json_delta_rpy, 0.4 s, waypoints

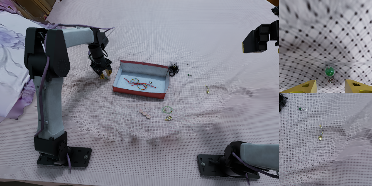R 275 -356 314, 50 -1 -86, 0 -100 1, 94. L 426 237 27, -6 -5 -100, 69 -73 -1, 27. Camera -69 -5 548, 59 6 -81, 6 -100 -3

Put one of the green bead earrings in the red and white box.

{"right": {"position": {"x": -0.1, "y": 0.0, "z": 0.0}}, "left": {"position": {"x": 2.9, "y": 2.8, "z": -15.6}, "rotation": {"roll": 0.0, "pitch": 0.2, "yaw": 0.2}}}
